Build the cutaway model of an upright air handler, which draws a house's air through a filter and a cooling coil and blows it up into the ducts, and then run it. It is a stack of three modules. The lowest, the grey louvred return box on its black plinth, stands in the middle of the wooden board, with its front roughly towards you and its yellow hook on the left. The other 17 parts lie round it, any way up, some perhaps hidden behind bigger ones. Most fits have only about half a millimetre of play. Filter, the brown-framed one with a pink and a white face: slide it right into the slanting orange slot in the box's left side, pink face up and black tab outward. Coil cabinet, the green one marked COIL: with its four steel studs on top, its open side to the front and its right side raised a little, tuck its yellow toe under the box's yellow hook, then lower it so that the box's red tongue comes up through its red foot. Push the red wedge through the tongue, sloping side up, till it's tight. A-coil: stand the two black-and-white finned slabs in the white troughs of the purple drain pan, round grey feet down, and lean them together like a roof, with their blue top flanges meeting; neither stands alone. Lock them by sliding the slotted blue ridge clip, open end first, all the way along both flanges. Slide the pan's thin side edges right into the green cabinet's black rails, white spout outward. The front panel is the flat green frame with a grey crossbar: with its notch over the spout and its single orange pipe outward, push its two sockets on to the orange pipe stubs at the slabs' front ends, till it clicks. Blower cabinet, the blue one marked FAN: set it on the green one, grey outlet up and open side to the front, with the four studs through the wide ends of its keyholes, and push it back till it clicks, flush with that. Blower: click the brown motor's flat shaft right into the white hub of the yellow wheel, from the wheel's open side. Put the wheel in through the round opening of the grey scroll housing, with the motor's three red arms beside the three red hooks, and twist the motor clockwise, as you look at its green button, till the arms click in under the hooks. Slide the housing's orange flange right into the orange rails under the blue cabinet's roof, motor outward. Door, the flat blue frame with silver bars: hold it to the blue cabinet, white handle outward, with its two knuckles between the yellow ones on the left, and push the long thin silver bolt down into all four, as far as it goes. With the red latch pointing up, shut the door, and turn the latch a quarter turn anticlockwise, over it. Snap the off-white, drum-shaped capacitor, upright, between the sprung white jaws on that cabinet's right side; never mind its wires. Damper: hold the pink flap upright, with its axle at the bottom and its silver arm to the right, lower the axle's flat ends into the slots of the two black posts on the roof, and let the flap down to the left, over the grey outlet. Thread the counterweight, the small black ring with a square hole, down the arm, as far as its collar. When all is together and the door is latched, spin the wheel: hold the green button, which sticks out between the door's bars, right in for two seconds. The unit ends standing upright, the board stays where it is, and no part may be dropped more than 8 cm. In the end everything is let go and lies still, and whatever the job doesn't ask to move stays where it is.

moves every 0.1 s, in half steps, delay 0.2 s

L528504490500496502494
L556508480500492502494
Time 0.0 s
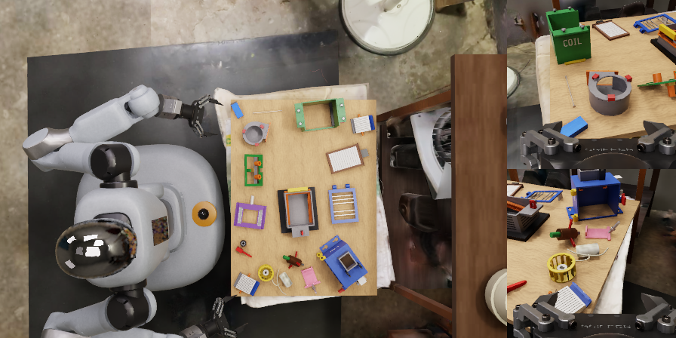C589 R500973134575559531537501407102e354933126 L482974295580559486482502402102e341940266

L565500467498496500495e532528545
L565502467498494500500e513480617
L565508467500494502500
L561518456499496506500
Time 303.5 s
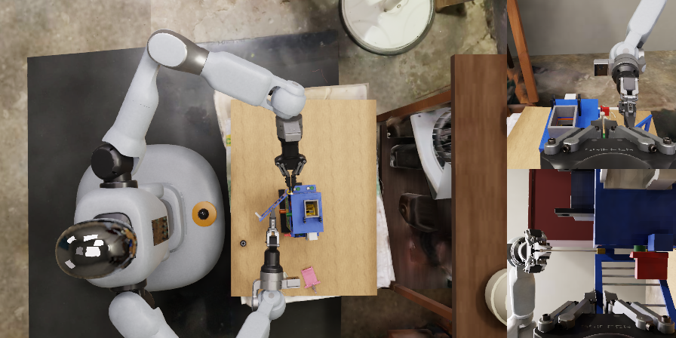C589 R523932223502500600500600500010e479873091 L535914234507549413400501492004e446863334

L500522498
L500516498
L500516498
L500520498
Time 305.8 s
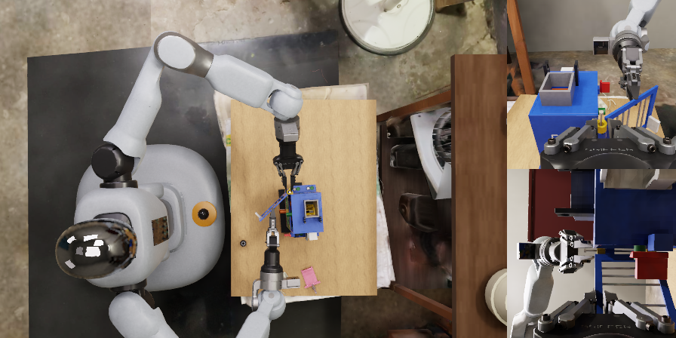C589 R523932223502500600500600500010e479873091 L535930235507548412400500492014e449868334

L502494500
L502494500
L502494500
L502496500
L500496500
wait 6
R500500498500500500514
R500500498500500500513
R500500500500500500511
hold
hold
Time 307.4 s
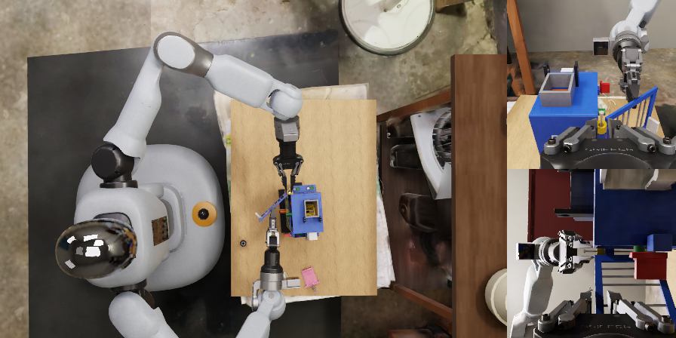C589 R523932222502500600500600500020e479873091 L535929235507548412400500492014e449868334

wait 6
R499498478 L500490516
R498496455 L497478532
R505484438 L484466514499504494485
R506470434 L466460483498508488485
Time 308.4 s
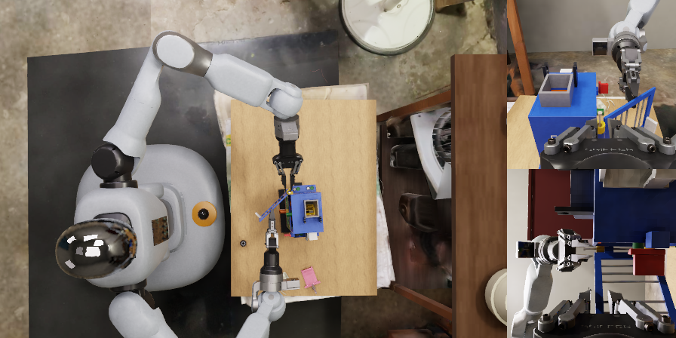C589 R522932220501500600500600500022e477873090 L534928236506547412400500493014e448868334

R506466442 L460464470498512488493
R506464446 L455482461498512488500
R502460444 L448498454498512486500
R504462444 L444506451498514486500
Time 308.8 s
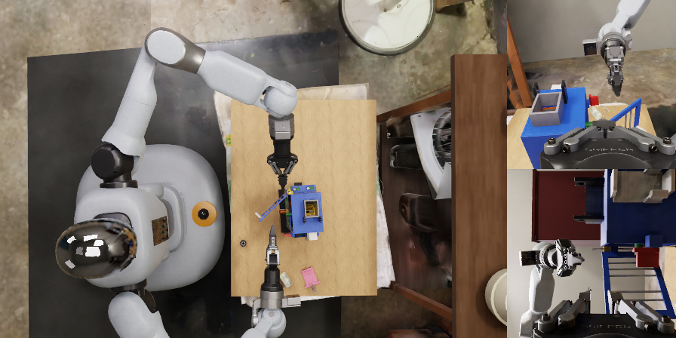C589 R522927208502500600500600500022e468872083 L528921234506546411400507498000e443867336

R504464444 L448514452498514488500
R505462440 L448522452498512488500
R504466444 L450526456498510488500
R505484468 L455540461497510490500
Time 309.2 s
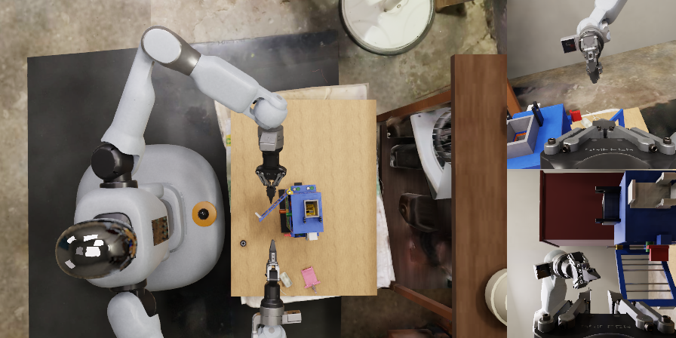C589 R522920197502499600499600501022e460868079 L519922225503544410402518506000e441867337

R504498488e517454525 L459552462499510492500
Re524458530 L472542474500506498500
L487522476
L501516478
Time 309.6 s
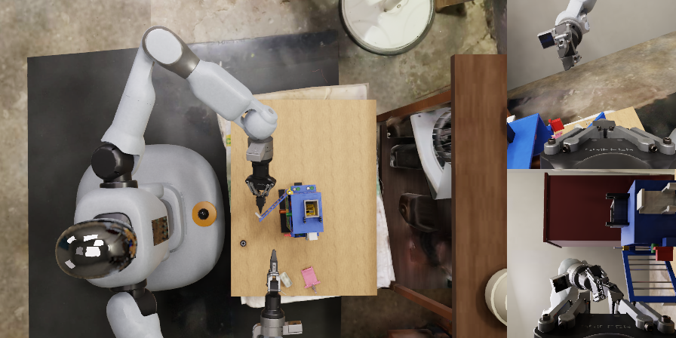C589 R522916191502499600500600501022e461856083 L511929217501543410404526511000e441869337

Re520468527 L507512477500500500500e521510493
R502496500e525460534 L515508478500496500500e517508494
R498504500 L526502475500486500500
L528502472500480500500
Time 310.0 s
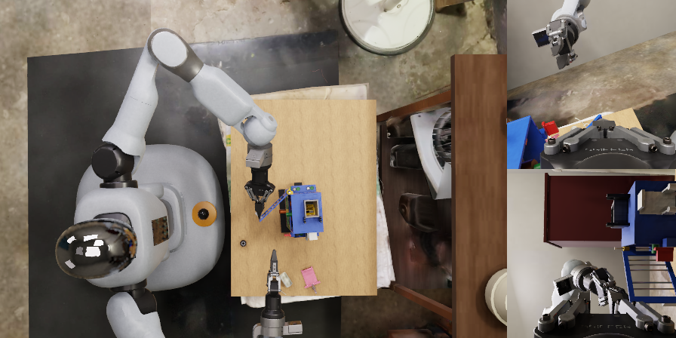C589 R523916191502499600500600501022e464851087 L512932213502543410404526511000e445870336

Re512486516 L527502470500480500500
Re514484518 L528500472500480502500
L530502474500478502500
L531502478500478500500
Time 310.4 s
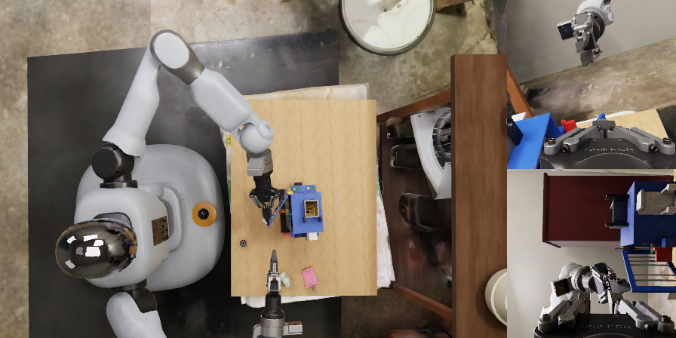C589 R523916191502500600500600500022e467848090 L520932208516543411404526496000e446870335

L531502480500480500500
L533502483500480500500
L518504488500490500500
L511504492500492502500
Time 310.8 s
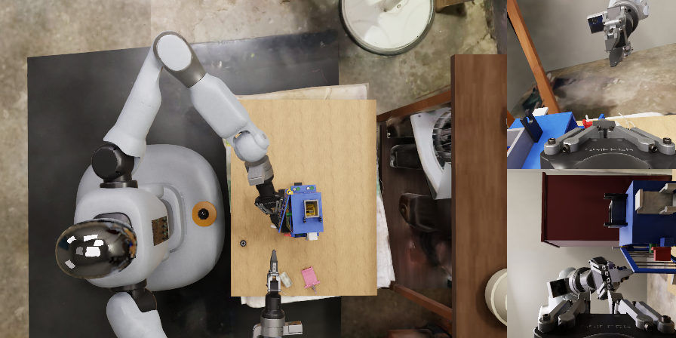C589 R523917191502500600500600500022e467847091 L528931205531543415406526479000e448870334

L521502495500488502500
L517502492500490500500
Re505494507 L513502494500492500500
Re505494507 L509504493500494500500
